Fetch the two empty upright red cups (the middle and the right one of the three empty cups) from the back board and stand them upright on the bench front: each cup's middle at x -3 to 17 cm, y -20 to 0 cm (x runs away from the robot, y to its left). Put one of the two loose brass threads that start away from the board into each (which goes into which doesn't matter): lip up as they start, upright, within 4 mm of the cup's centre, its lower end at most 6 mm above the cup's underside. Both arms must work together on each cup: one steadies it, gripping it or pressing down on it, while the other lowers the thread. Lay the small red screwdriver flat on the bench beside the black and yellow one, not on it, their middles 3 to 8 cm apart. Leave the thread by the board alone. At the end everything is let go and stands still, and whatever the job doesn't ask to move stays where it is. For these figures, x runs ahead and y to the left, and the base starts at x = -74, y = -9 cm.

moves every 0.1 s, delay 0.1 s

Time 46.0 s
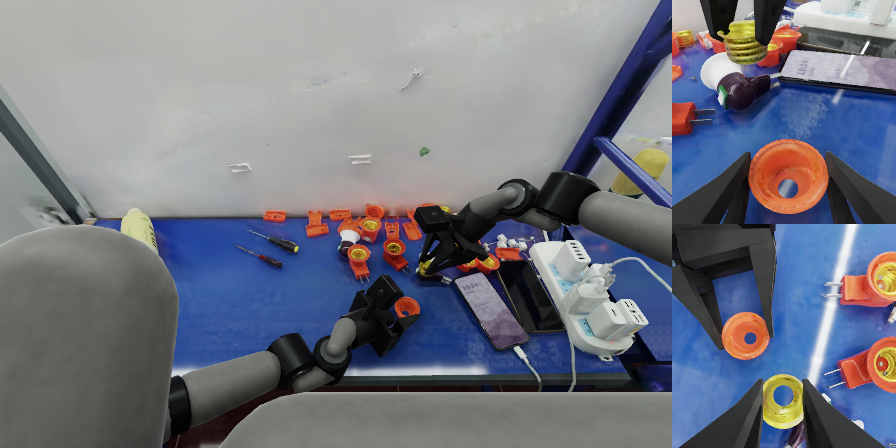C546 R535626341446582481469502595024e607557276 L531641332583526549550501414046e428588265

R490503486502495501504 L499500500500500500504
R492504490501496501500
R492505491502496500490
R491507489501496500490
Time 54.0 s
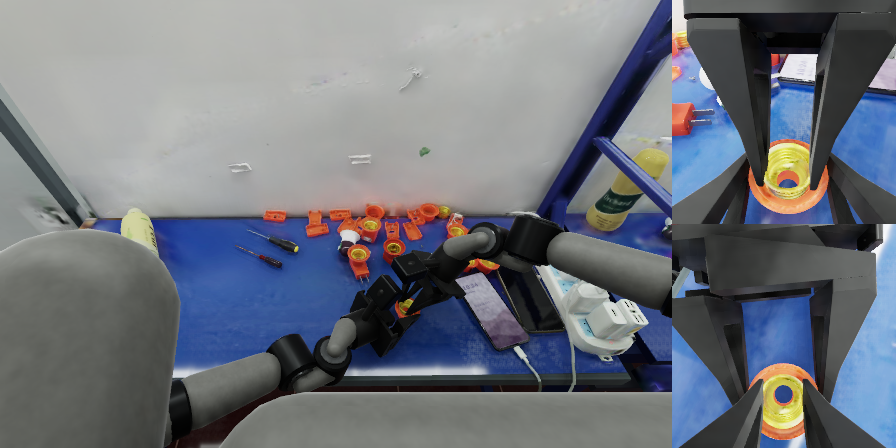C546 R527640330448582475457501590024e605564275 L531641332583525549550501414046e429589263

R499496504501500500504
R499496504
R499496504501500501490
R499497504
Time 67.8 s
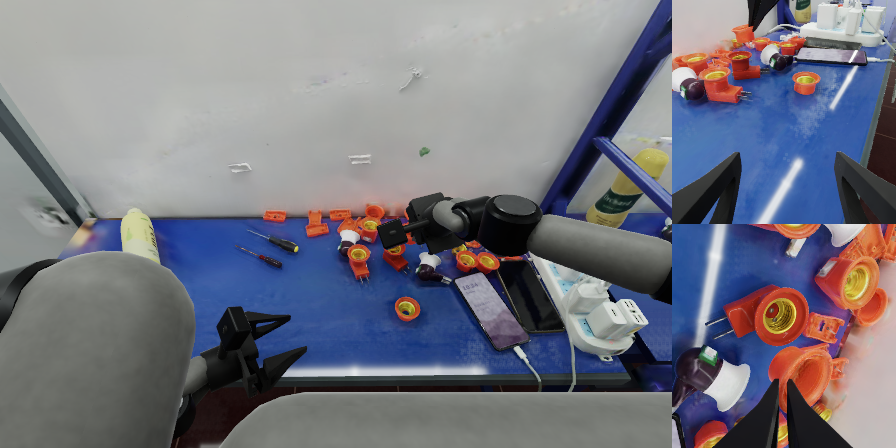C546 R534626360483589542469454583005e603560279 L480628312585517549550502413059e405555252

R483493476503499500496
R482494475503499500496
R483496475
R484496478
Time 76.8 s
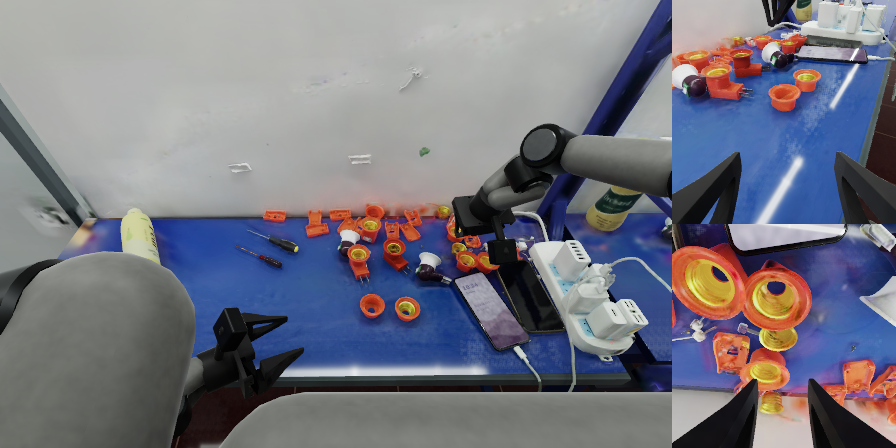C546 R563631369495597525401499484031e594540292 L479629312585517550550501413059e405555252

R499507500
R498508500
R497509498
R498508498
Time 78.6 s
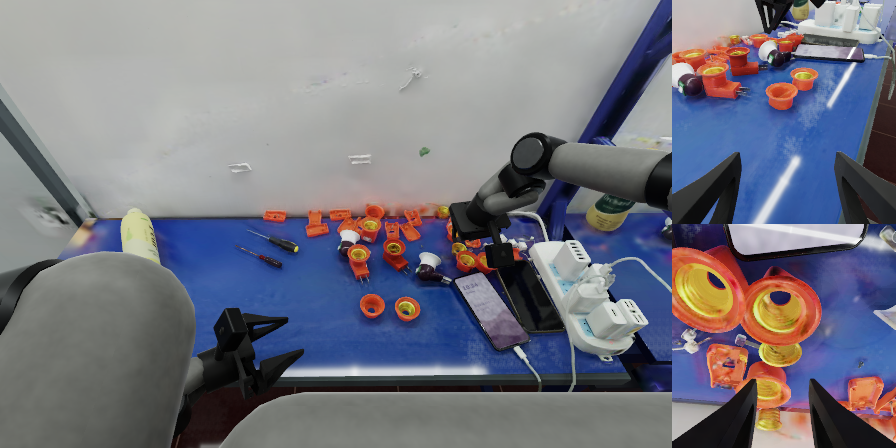C546 R564636370496597523402500482033e592544294 L479630312586518547548500412059e405556252

R500516499 L522500530501513499500
R498509502 L520499528502512499500
R497506503 L522500525501511499500
R498504503 L524503524500511500500
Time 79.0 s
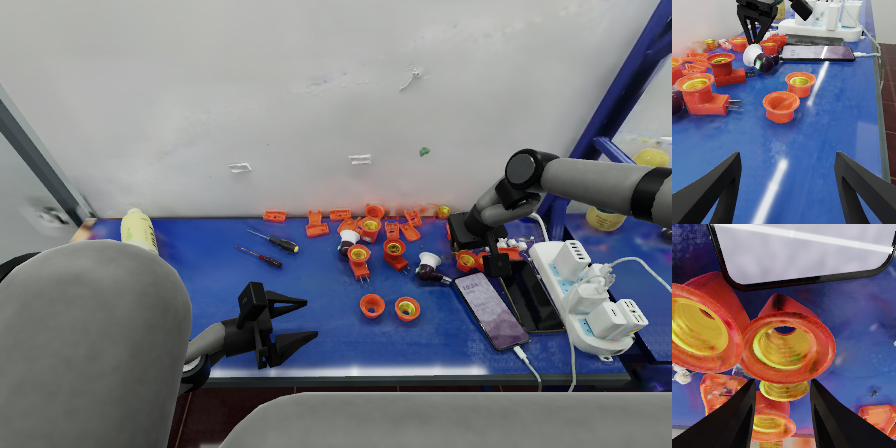C546 R564642369496597522402500482034e591547295 L485631320592518534535501406059e407562255

R499504502 L523500524501509499500
R499502501 L522499518501505499500
L520502510500503499500
R499498501 L518502507
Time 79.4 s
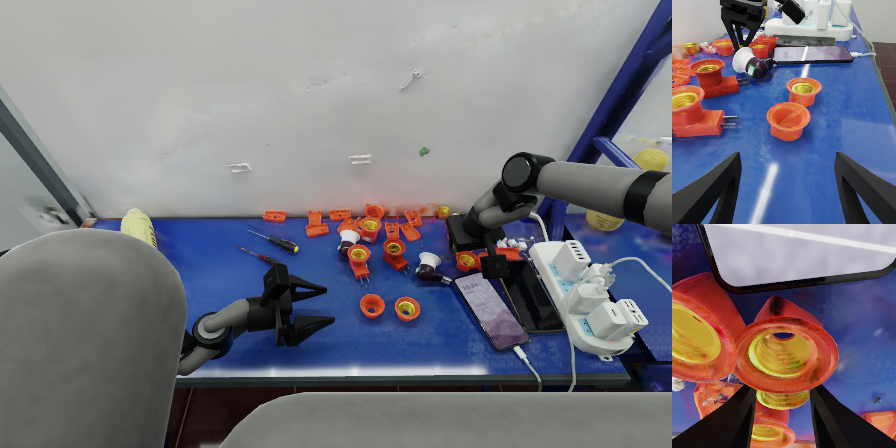C546 R564644370496597522402500482034e590548296 L494633328596517523524500403059e412570260

R500498501 L514502506
L511500506501501501500
L508500505
R500498501500500500482 L507499505
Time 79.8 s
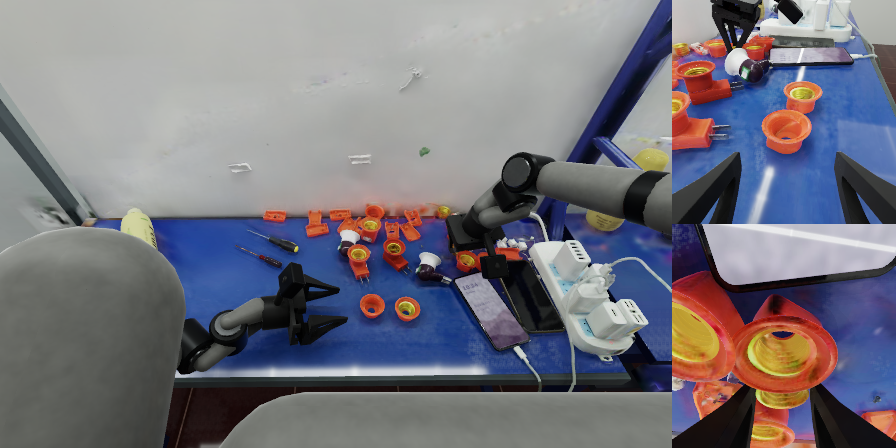C546 R564644370496597522402500482034e590548296 L499635329596517521522499402059e414574261

R500498501501500500482 L507500504
R500498501501500500489 L508500504
R500499500500500500494 L508501504
R501500499499500499493 L506500504
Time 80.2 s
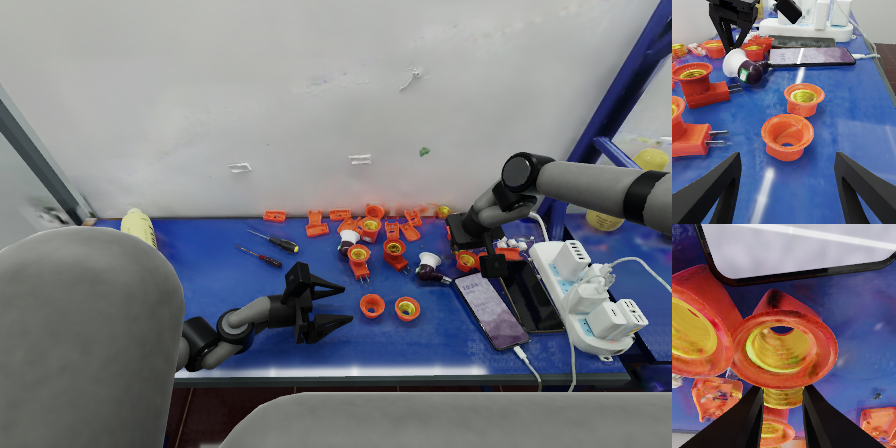C546 R564644370495597523402500482024e590548296 L501636330596517521522500402059e416575262

R501499499500500500493 L504499503
L501499502
R501499499500499500504 L501499502
L501498502
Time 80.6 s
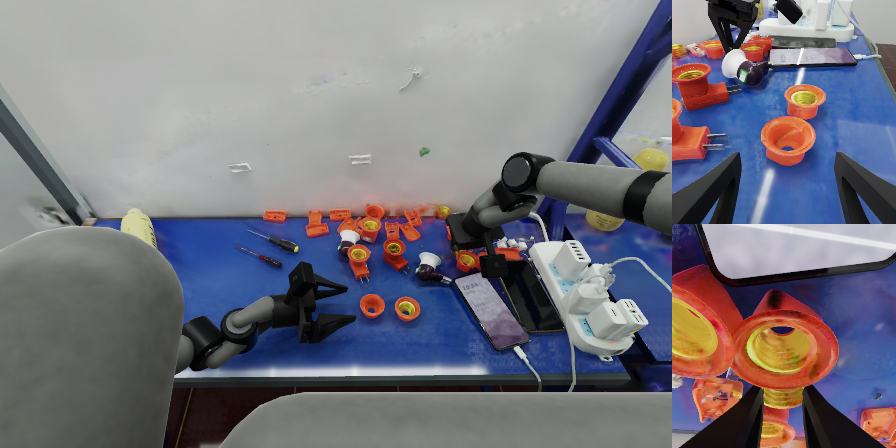C546 R564644370495597523402500482024e590548296 L503636330596517521522500402059e416576262

R500499498499500499490 L501498502
L501498502
R501499499500500499504 L501498502
L501498502
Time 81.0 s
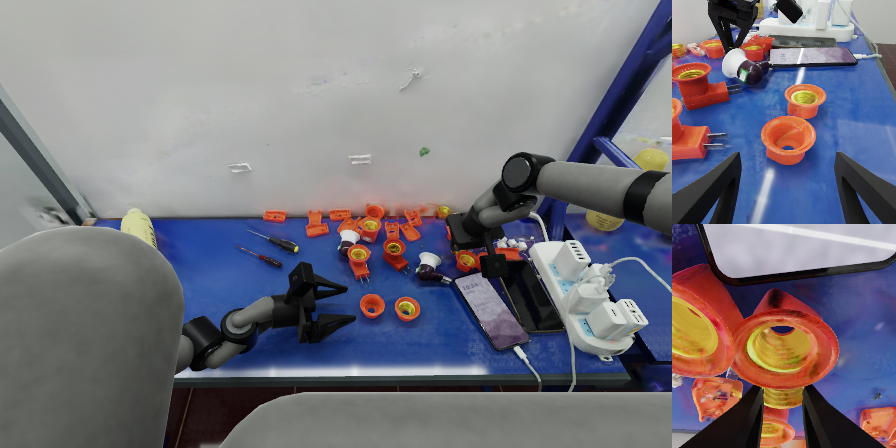C546 R564644370495597523402499482024e590548296 L502636330596517521522500402059e416576262

R502499499 L501498502
R501499499500500499490 L501498501
hold
R502499499500500499504
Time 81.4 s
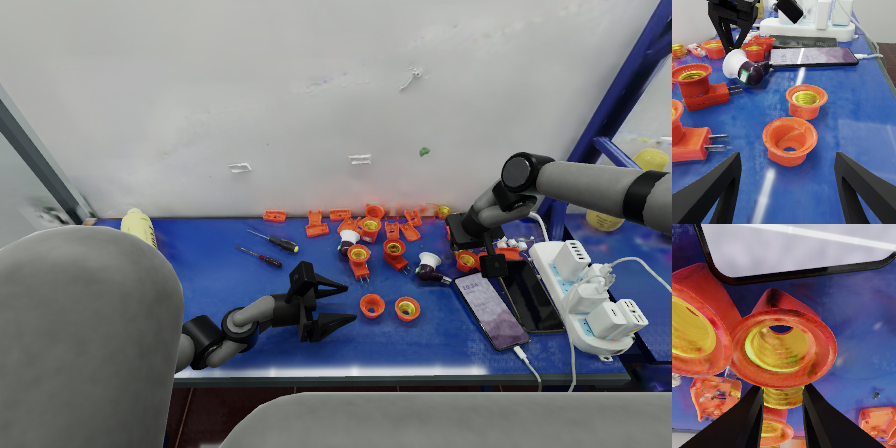C546 R563644370495597523402499481024e590548296 L503636331596518521522500402059e416576262

R502499499
R502499499
R502499499499500499490
R502499499
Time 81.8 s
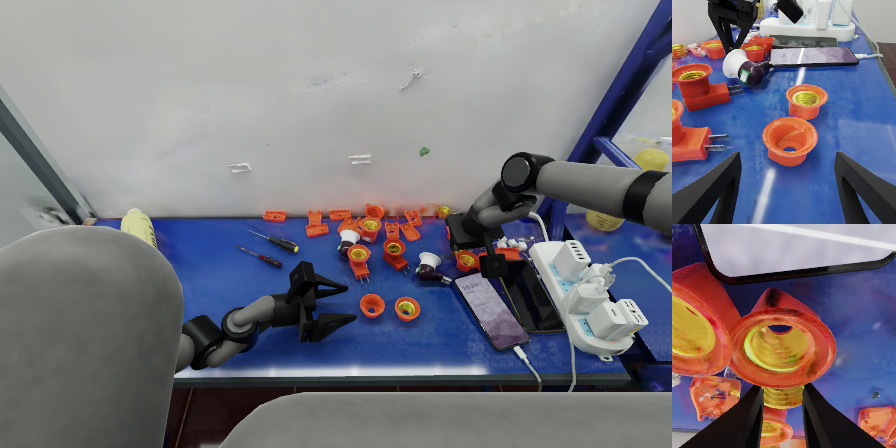C546 R563644370495597523402499481024e590548296 L503636331596518521522500402059e416576262

R501499500500500500504
hold
hold
R498491500500500500490 L504501501
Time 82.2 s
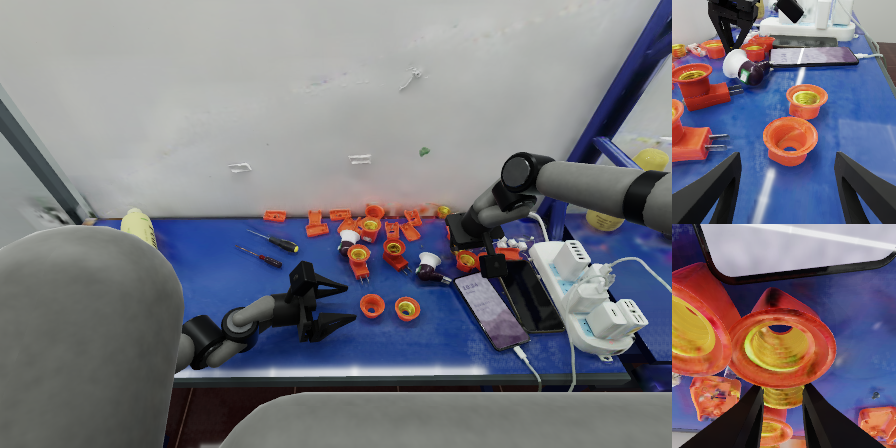C546 R563644370495597523402499481024e590548296 L503636331596518521522500402059e417576262

R497482500500499500490 L508503501
R496470498500493499504 L517506502
R495462498500489499500 L522508502500501499500
R496469498501491500500 L519505502
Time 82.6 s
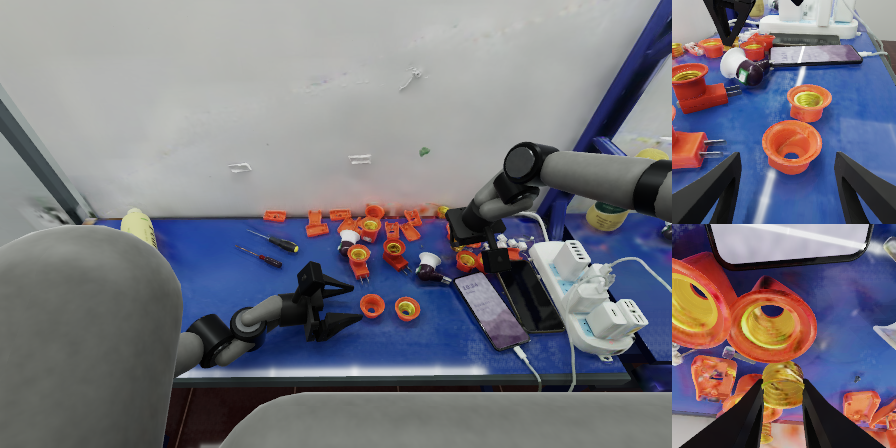C546 R561637369494597522403499476024e591544295 L507638332596518521521501402059e419579263

R491475493501489499490 L516502502
R484477485500485499490 L515503502
R485483486499488500504 L512503501
R482488489500491500500 L506500500
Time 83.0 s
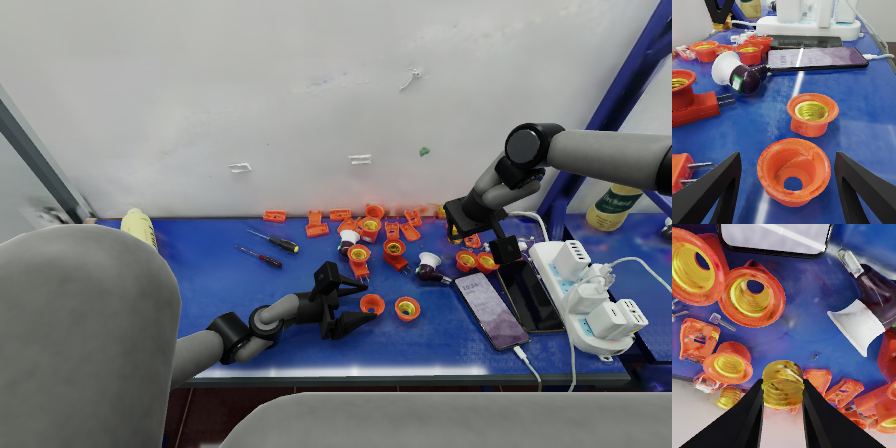C546 R556628366490597522408499460024e593538293 L513639333596517521521501402059e422582265

R479494483500490499500
R472498476499487499490 L499501499
R471498478500488499490 L499501498499500501480
R472496481501489499504 L499501498500500501480
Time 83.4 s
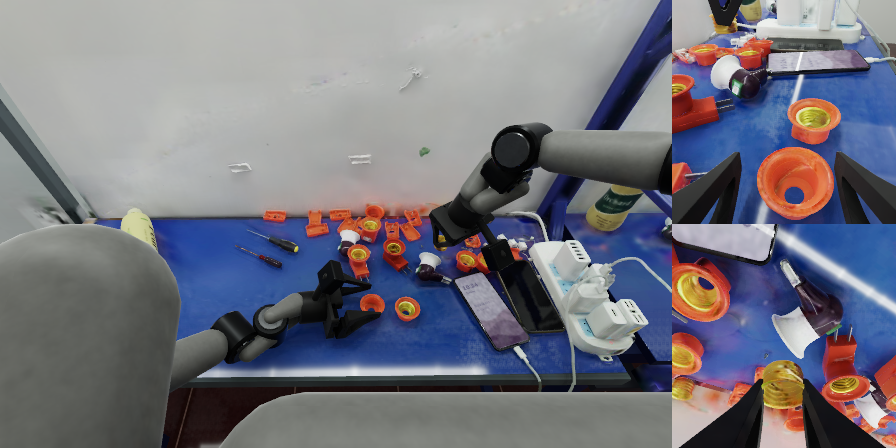C546 R547626358487597519415499447024e593536293 L514639334596517521521501402054e423583265

R470497479501488499500 L500501498500500500490
R481498487500492499500 L500501498
R480498488501492499490 L500500498
R477497485501490499490 L499500498
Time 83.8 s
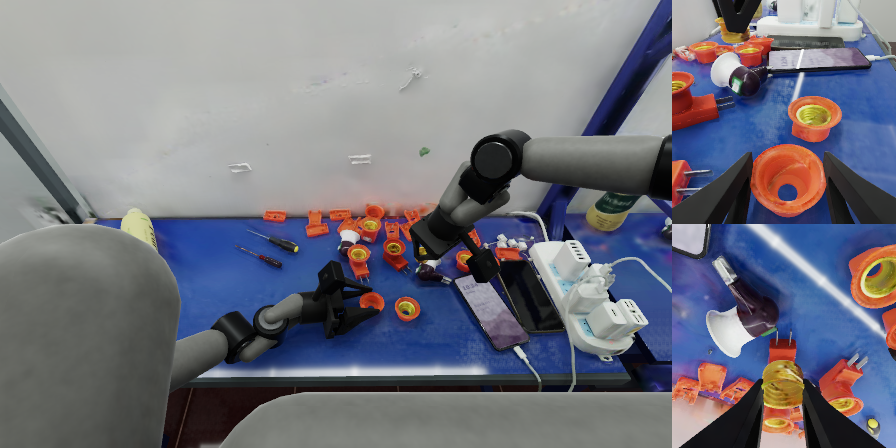C546 R536626351484597518423499436024e593535293 L514639334596517521521501402044e423583265

R470498478500488499504 L499500498500500500506
R479498486500492500500
R480501487501491500500
R478506484501489499490
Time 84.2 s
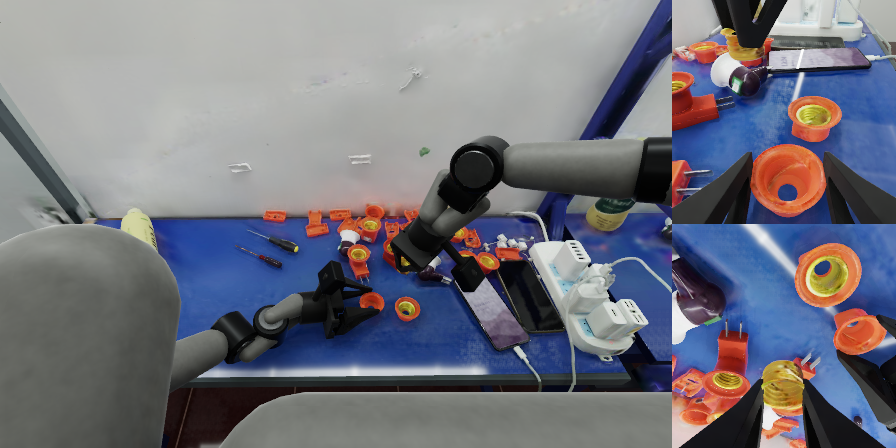C546 R527626345482597516432499427024e590536294 L514639334596517521521501402044e423583265

R471508478500488499490
R475503484499492501504
R483506489500494500500e495510504
R489510491500494499500
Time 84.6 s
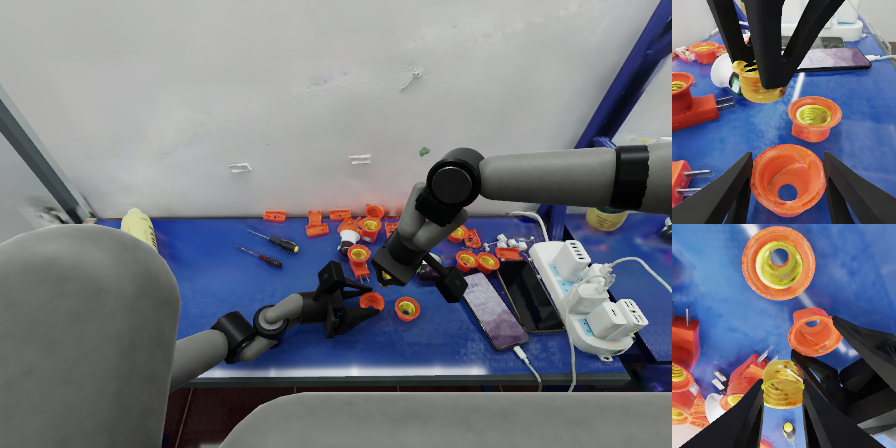C546 R518628339480597514442500419024e587538296 L514639334596517521521502402044e423583265

R487512489500494499490
R485508489500494500490
R489507490499495500504
R493506493499496500500
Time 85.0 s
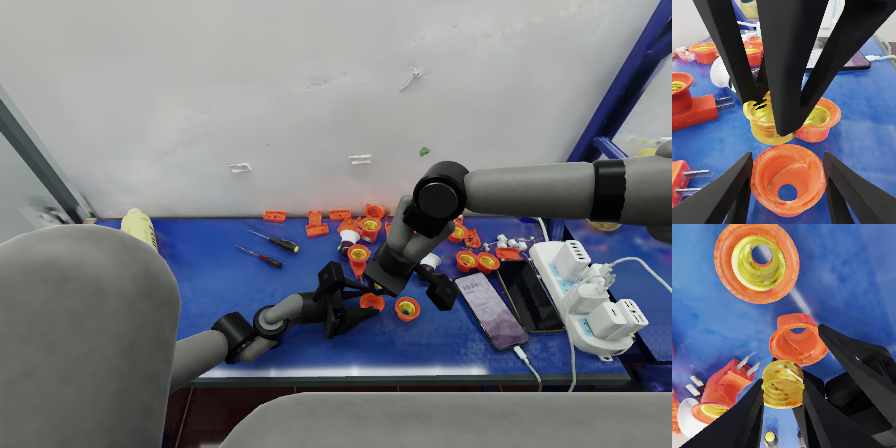C546 R514632336481597514447501415024e586541298 L514639334596517521521502402044e423583265

R494505495
R497507496499499500490
R499509496
R499509496500499500504
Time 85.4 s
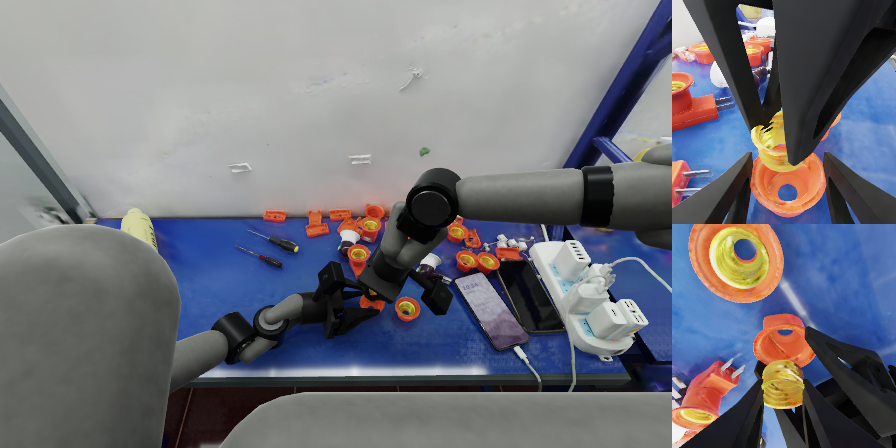C546 R512634334480597512450501413024e584543298 L514639334596517521521502402044e423583265

R498507497
R498503498
R498501499499499500490
hold
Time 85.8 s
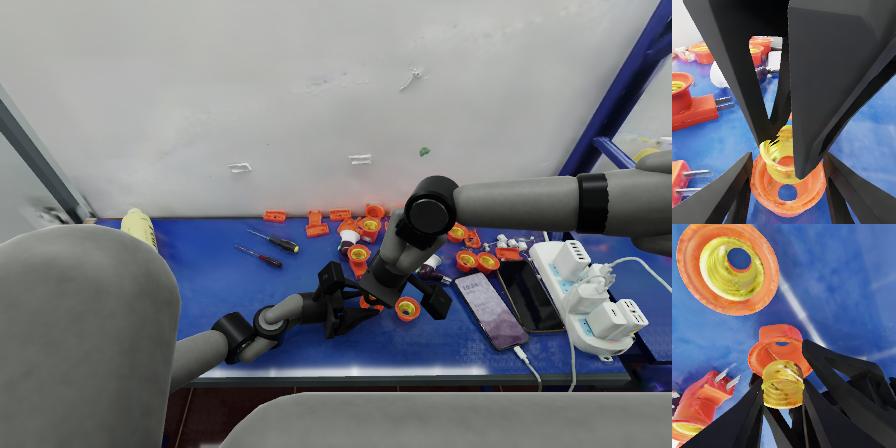C546 R512636334480597512451501413024e584544298 L514639334596517521521502402044e423583265

R499500499499500500504
hold
hold
R501502499500500500490
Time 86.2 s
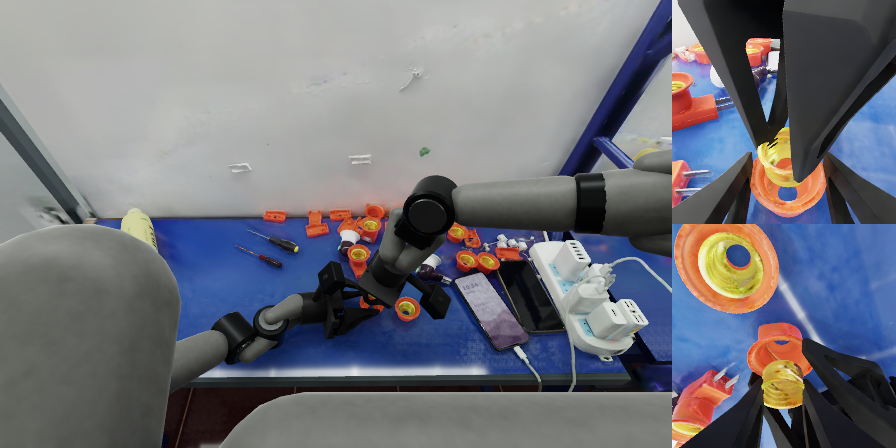C546 R512636334480597512451501413024e584545299 L514639334596517521521502402044e423583265

R502505499
R502507499500500500504
R502508499
R500507498
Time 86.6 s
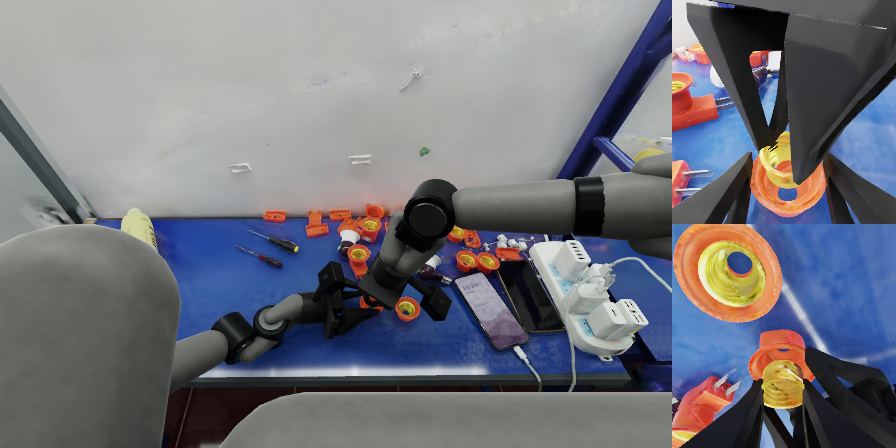C546 R512638334480597513451501413024e584545298 L514639334596517521521502402044e423583265

R499507498499499500490
R498504498
R499502498499500500504
R500501498
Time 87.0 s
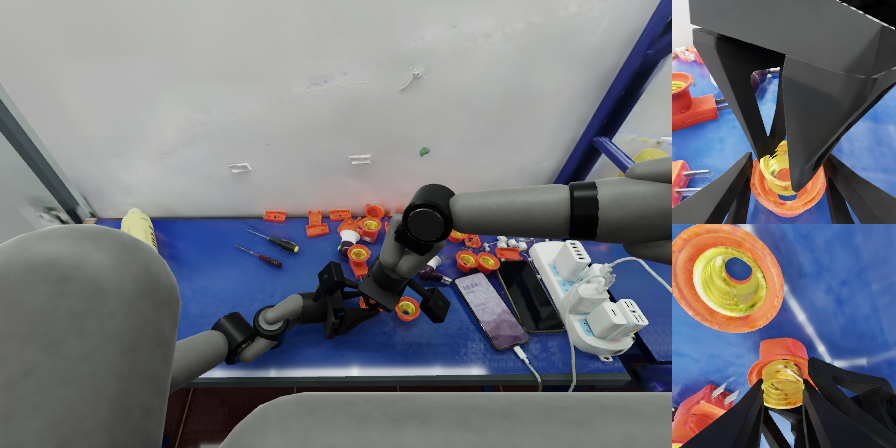C546 R512640334481597512451501413024e583546299 L514639334596517521521502402044e423583265

hold
R500500499500500500490
R500500499500500500514
R500500499500500500505
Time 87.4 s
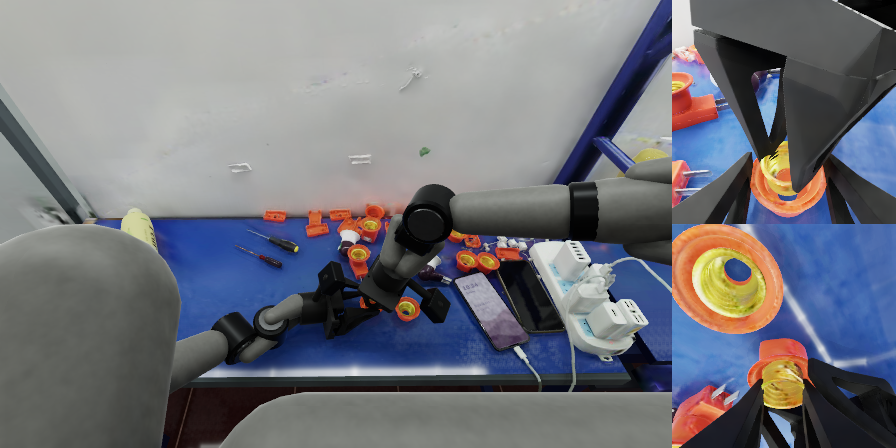C546 R512640334481597512451501413024e583546299 L514639334596517521521502402044e423583265

R499500498
R499500497
R499500498
R500501498
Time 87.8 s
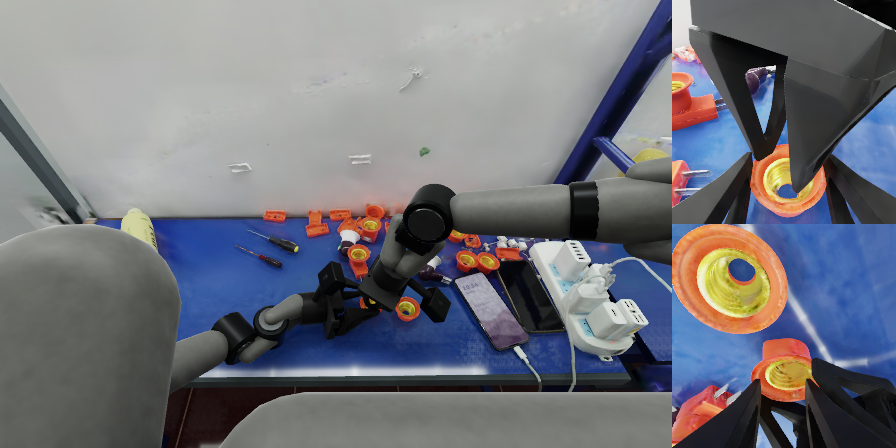C546 R513640334481597512451501413028e583546299 L514639334596517521521502402044e423583265

R500499498
R499496497
R501487497
R502479496
R507473499 L500498501500500500516
R514471504 L500499501500500500516
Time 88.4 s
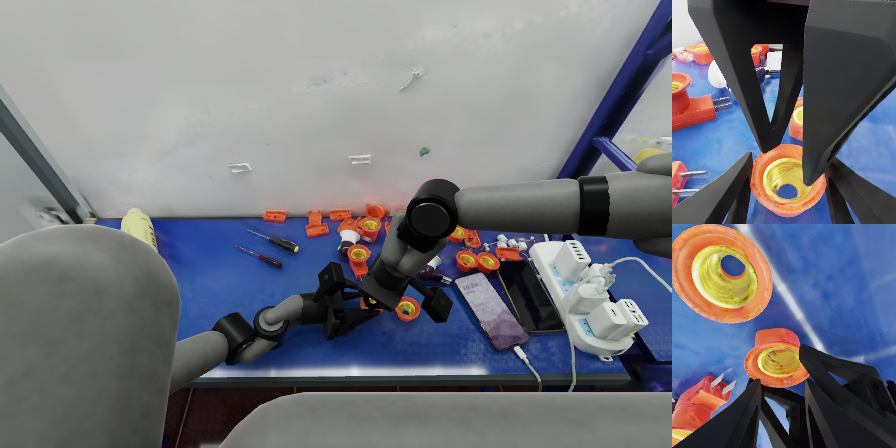C546 R512636332480597511451500413028e585543298 L514639333596517521521501402046e423583265

R523470508 L491496499500500500512
R526469508 L483494497
R519480506 L484496497
R512487506 L484493497
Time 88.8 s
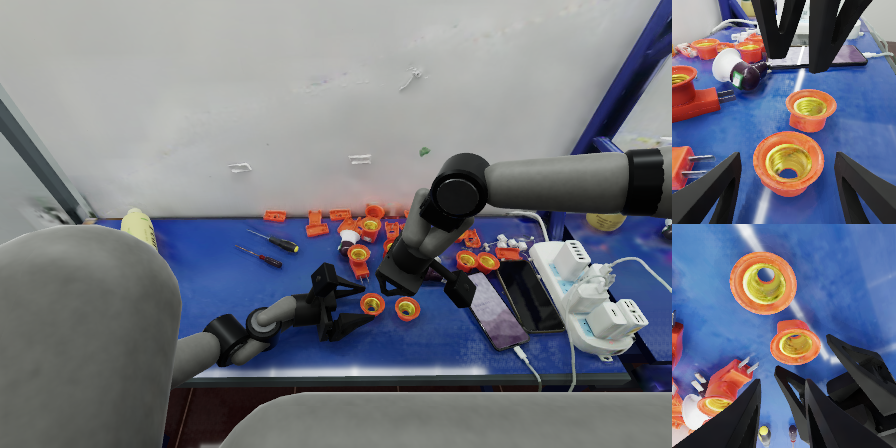C546 R519627333479597511451499413028e589536295 L511639333596518521521501402059e421582264

R507489503 L482488496
R505491501 L484491497
R505493504 L485493498
R502496502 L487491498
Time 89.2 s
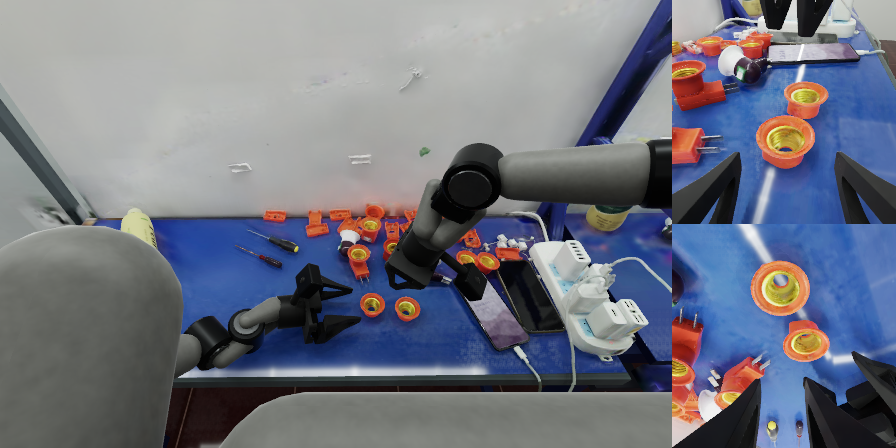C546 R522623334480597511450500413028e591533293 L505638331596518521521501402059e418578263

R501496502 L488490498
R501496502 L489493499
R501496501 L492492499
R501496502 L494493500
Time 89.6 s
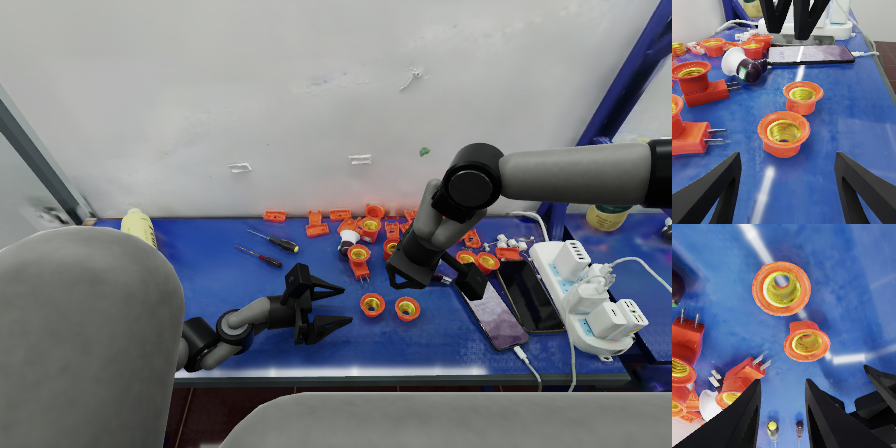C546 R523623335480597511451500413028e591533293 L501636330596518521521500402059e415575262

R501496502 L494493500
R501497501 L493492500
R501497502 L492492500
R501497501 L495494501
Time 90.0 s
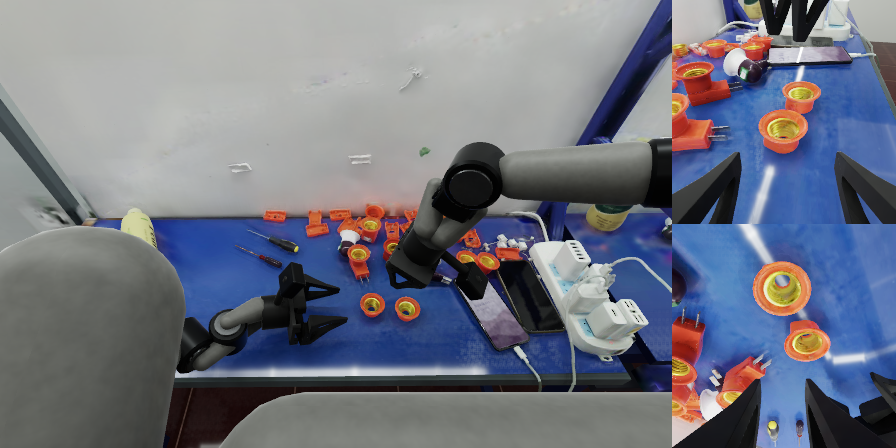C546 R523623335480597511451500413028e591533293 L498634329596518521521500402059e414573261

R500497501 L498495501
R500497501 L500495502
R500497501 L500495502
R500497501 L499495502
R500497501 L499495502
R500497501 L500495502
R500498501 L500495502
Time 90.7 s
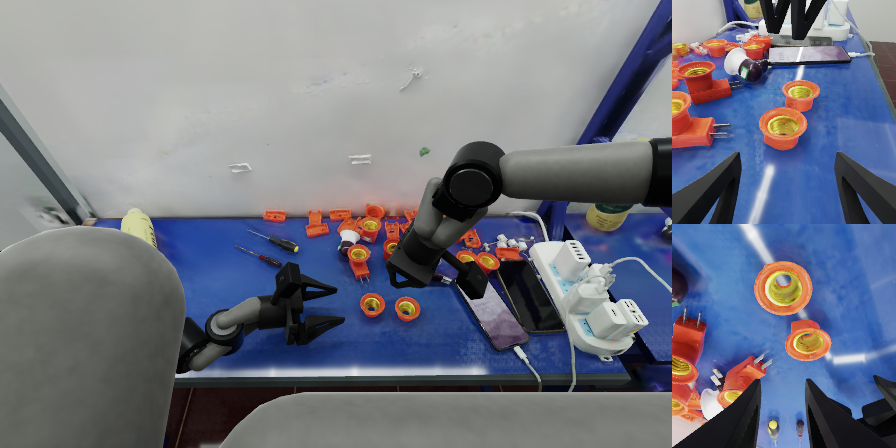C546 R523623335480597512451500413028e591533293 L497634329596518521521500402059e413572261

L500495502
L499495502
L499495502
L499496501
L500497501
L500497501
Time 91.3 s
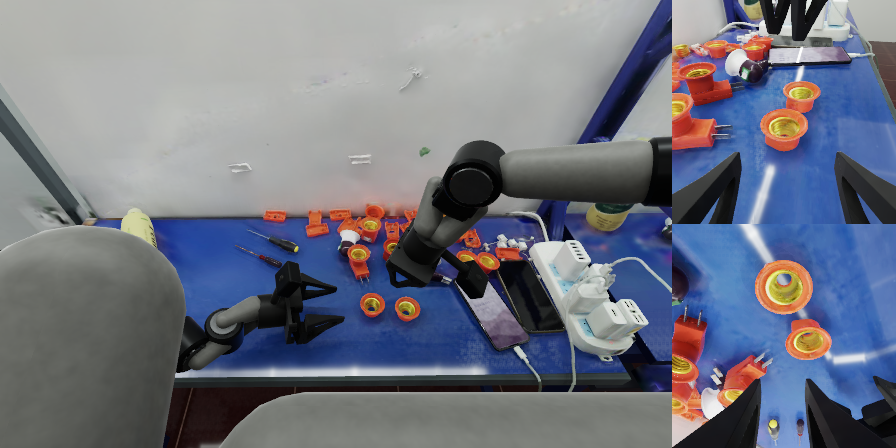C546 R523623335480597512451500413028e591533293 L497634329596518521521500402059e413572261

L500497501
L500497501
L500497501
L500497501
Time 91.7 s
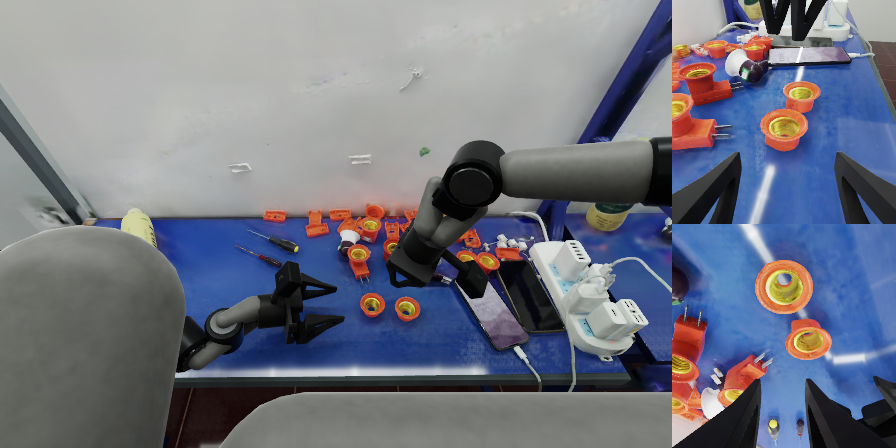C546 R523623335480597512451500413028e591533293 L497634329596518521521500402059e413572261

L500497501
L500498500
hold
hold
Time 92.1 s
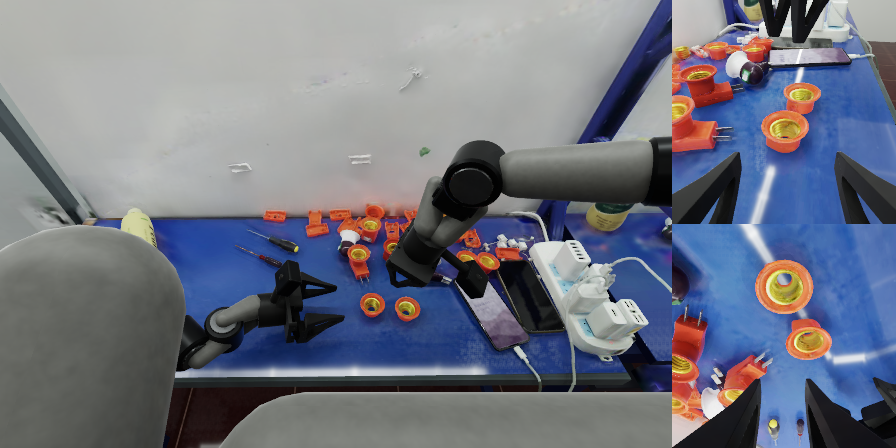C546 R523623335480597512451500413028e591533293 L497633329596518521521501402059e413572261

hold
hold
hold
hold
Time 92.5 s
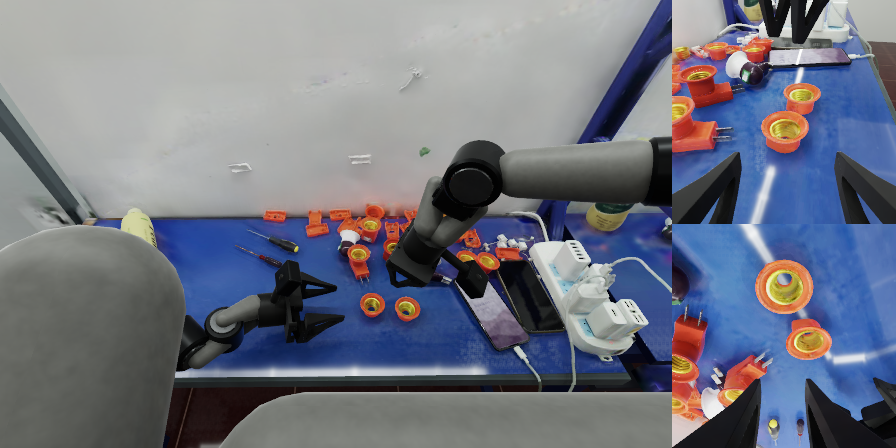C546 R523623335480597512451500413028e591533293 L497633329596518521521501402059e413572261

done
